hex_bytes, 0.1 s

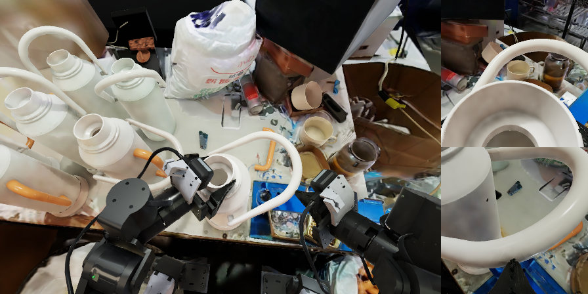R 142 443 97, -53 55 65, 77 -1 64, 0. L -26 409 141, 74 26 62, 65 -4 -76, 71. Camera 781, -5 90 44, 100 6 0

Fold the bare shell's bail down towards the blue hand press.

8077E97B98177FB80AFFF8027F08018158037EFACB
